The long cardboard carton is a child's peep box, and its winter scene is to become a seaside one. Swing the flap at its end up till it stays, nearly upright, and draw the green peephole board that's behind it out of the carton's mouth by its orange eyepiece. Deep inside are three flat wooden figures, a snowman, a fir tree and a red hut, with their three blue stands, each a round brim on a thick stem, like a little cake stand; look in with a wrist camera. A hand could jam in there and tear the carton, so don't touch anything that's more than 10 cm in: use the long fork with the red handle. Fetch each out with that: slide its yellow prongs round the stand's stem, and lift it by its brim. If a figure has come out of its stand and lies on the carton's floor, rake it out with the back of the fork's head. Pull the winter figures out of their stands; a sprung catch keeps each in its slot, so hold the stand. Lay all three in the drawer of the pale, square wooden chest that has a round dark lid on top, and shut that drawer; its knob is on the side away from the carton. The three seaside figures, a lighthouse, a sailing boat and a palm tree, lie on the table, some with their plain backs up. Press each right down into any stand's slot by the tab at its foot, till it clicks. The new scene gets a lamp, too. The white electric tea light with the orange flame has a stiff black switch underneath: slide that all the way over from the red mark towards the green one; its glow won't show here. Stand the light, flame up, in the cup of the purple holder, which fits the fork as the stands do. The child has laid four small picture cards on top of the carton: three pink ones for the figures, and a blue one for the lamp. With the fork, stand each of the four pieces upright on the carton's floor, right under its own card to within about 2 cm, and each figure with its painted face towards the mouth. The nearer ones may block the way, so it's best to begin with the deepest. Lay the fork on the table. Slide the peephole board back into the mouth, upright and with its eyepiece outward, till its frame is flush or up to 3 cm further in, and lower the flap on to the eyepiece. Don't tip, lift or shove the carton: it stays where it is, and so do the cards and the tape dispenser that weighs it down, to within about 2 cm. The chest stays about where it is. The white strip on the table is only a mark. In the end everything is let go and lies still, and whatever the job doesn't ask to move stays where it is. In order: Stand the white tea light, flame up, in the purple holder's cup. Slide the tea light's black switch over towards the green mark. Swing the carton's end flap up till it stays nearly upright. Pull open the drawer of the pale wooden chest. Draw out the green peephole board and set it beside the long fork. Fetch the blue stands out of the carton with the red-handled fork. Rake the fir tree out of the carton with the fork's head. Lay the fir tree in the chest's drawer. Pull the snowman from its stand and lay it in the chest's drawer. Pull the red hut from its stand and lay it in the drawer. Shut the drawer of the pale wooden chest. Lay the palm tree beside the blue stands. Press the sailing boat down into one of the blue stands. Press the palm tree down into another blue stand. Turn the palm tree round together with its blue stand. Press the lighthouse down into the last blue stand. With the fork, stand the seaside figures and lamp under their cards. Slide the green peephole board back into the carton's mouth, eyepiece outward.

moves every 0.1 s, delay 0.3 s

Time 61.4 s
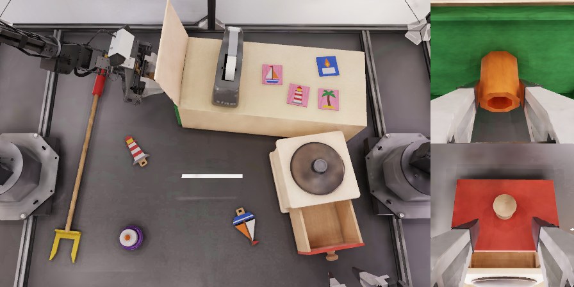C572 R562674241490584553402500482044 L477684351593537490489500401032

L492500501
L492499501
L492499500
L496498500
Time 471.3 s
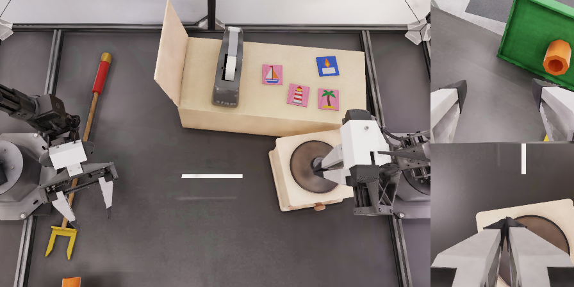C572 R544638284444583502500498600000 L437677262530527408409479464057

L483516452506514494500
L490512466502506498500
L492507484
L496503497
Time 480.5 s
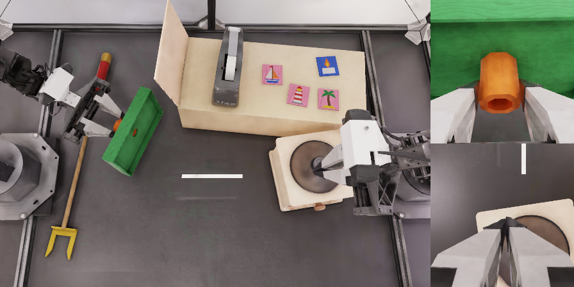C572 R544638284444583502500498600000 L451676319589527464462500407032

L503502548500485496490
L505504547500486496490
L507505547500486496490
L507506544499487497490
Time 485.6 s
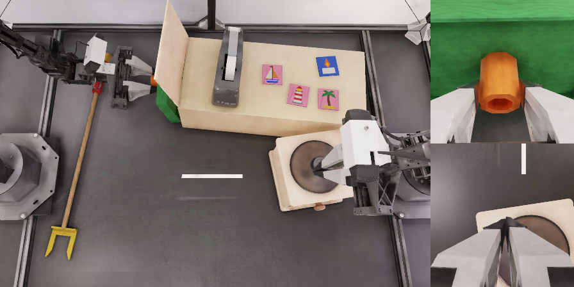C572 R544638284444583502500498600000 L468684351598520498497501400032

L505500502
L504502503
L503502503
L502503502
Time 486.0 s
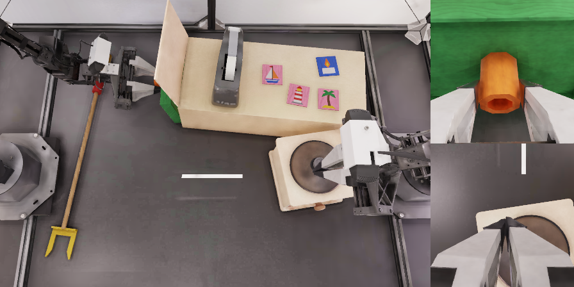C572 R544638284444583502500498600000 L470685351598520498497501400032

L500500500
L500500500
hold
hold
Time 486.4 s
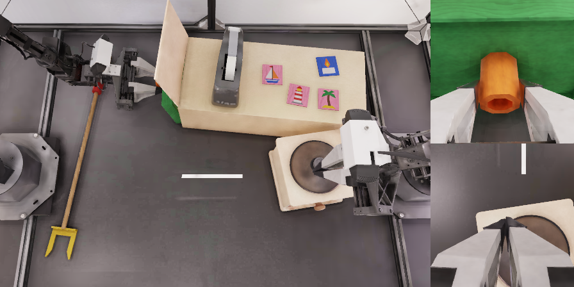C572 R544638284444583502500498600000 L470686351598519498498501400032

L501499497500500503490
L502498495501500505490
L502498494501500505490
L503497494500501505490
L504497493500501507490
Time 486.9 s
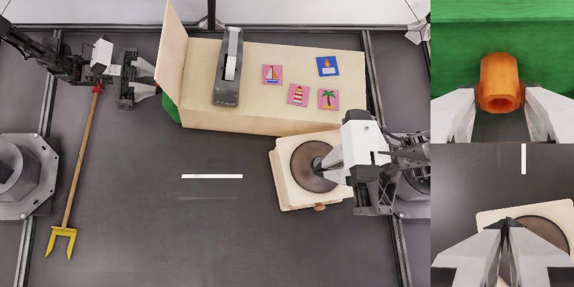C572 R544638284444583502500498600000 L471686351598520498498501400032

L505496493500502508490
L506496493500502509490
L505496494501502509490
L506497495501502509490
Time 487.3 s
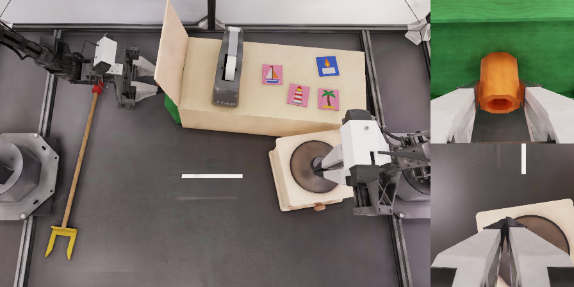C572 R544638284444583502500498600000 L471685351596527499499501400032

L505497495501503506490
L503498495501503503490
L502499495
L502499495
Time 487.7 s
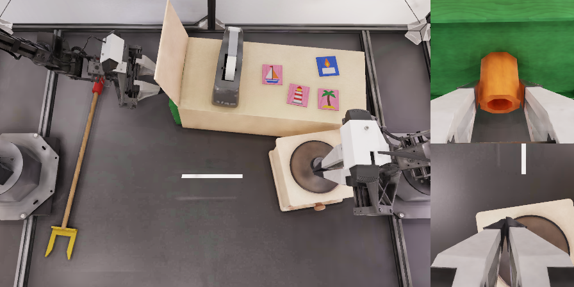C572 R544638284444583502500498600000 L473684351593536500499501400032

L502499495
L502499495
L502500495
L502500495
L502499495
L502499496
L502499497
L501499498
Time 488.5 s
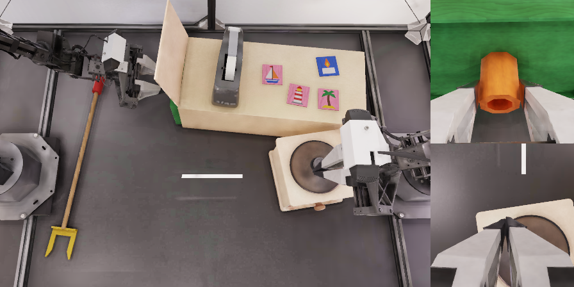C572 R544638284444583502500498600000 L473684351593538499498501400032

L501499498
L503499498500502501490
L505499499500504500490
L506499500500505500490
L507500501500505500490
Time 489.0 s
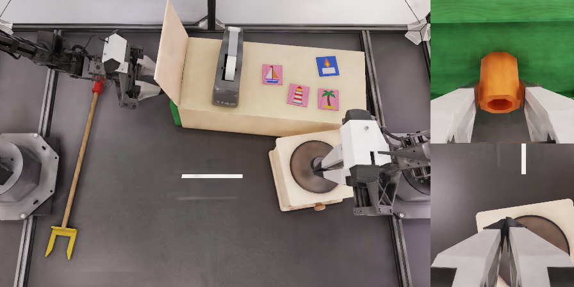C572 R544638284444583502500498600000 L473684350592538498497501400032

L506501501500505500490
L506501502499505500490
L505500502
L503501501
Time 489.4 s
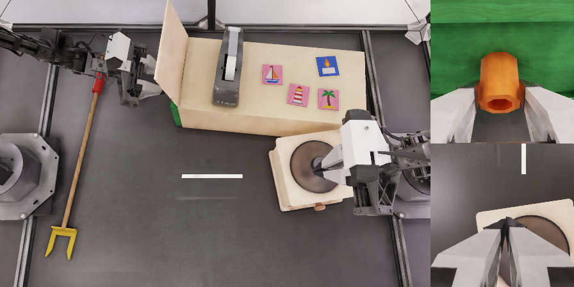C572 R544638284444583502500498600000 L474684350592539493492501400032

hold
hold
hold
hold
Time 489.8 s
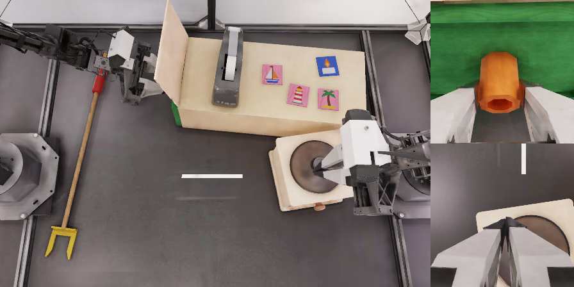C572 R544638284444583502500498600000 L476684350592539490488501401032

hold
L503500501
L506500501
L506499501
L507499501
L509498500
L508499500
L505499501
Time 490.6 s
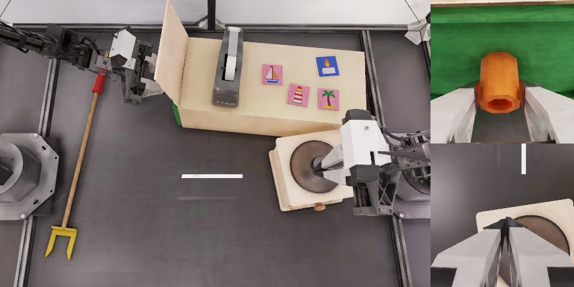C572 R544638284444583502500498600000 L477684350591539489488501401032

L504499501
L503498501
L503499501
L502499501
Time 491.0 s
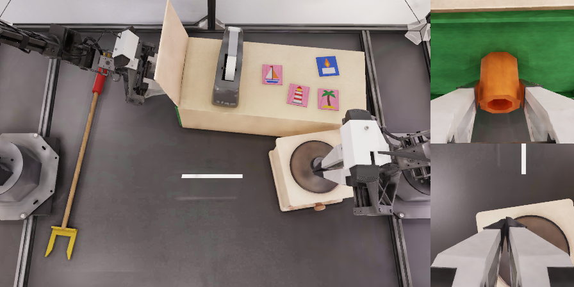C572 R544638284444583502500498600000 L478684350591539489488501401032

L503499502
L503499502
L502499501
L502499501
L502499501
L502499501
L502499502
L502499501
L502499501
L501499501
L501499501
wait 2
L504499501
L506499500
L505499501
L506499501
L507498501
L506498501
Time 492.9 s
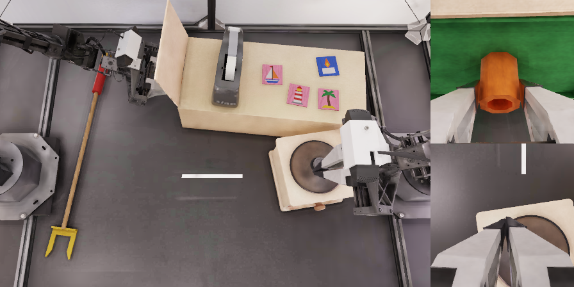C572 R544638284444583502500498600000 L480684350591539489488501401032

L504498502
L502498501
L501499502
L500498502
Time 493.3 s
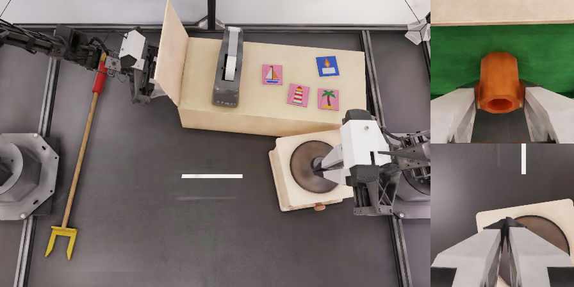C572 R544638284444583502500498600000 L482684349591539489488501401032

L500498502
L501498501
hold
L500498502
hold
L500499502
L500499502
L500498502
L500499502
L500499502
hold
L500499502
L500498502
L500499502
L500498501
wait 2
L500499502
hold
L500498502
L500499502
L500499502
hold
L500498501501499499525
L500499502501499499525
L499499501500499500519
L498499502
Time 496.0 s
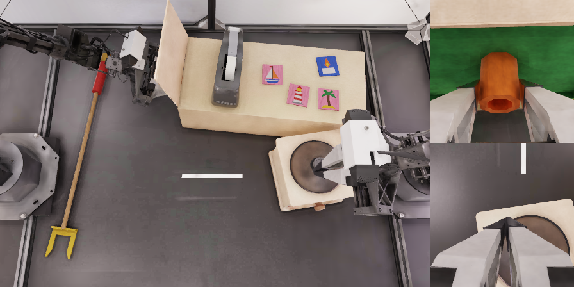C572 R544638284444583502500498600000 L482684349591539489488501401034

L498500503
L498498502
L498499502
L480490504
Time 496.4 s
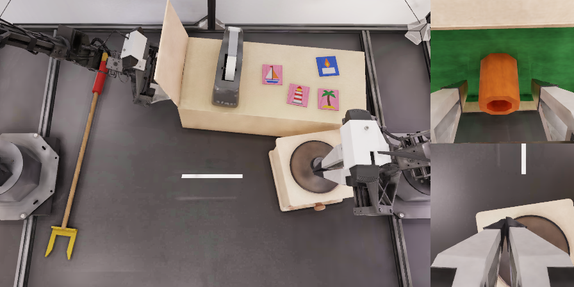C572 R544638284444583502500498600000 L482684349591539489488501401055

L462483506
L454470504499488497491
L456462498497477494491
L469461483494469491494
L478464474493465490500
L480466467490465488500
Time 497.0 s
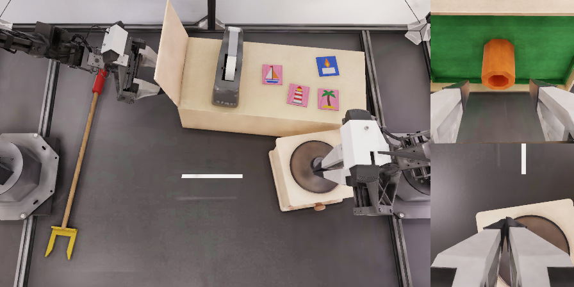C572 R544638284444583502500498600000 L474680350592539492491500400052

L480471468490469487500
L480481479492476490500
L481482485491478489500
L484487492492483492500
